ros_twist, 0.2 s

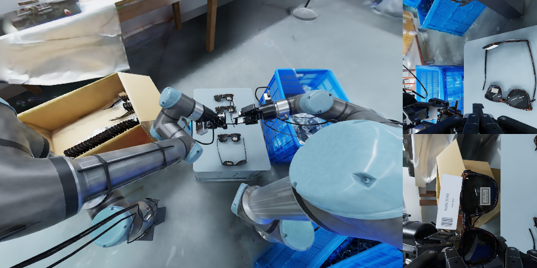R 433 -154 573, -3 92 -40, 2 -40 -92, 52. L 401 -101 558, 3 -73 -68, -2 68 -74, 0. Camera 72 6 1129, 45 1 -89, 1 -100 0

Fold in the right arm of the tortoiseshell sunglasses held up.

right_twist: {linear: {x: 0.000, y: 0.000, z: 0.000}, angular: {x: 0.00, y: 0.00, z: 0.00}}
right_gripper: {position: 0.011}
left_twist: {linear: {x: 0.109, y: -0.036, z: 0.027}, angular: {x: 0.00, y: 0.00, z: 0.00}}
left_gripper: {position: 0.000}
